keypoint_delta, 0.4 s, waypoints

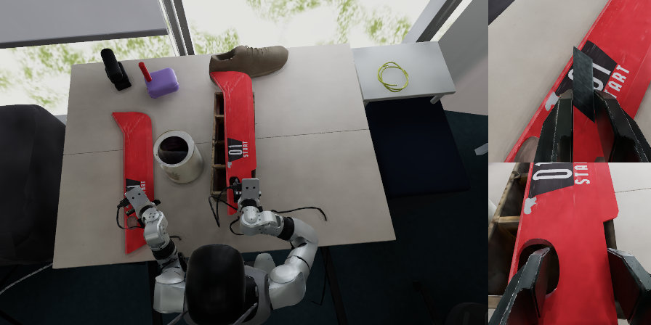R -5 938 269, -11 53 84, 99 12 5, 46. L -371 992 229, -61 55 57, 76 19 63, 16. Camera 1059, -1 94 34, 100 1 0

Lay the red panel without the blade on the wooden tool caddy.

R494509504546510500459499495 L500500500488497490512503510
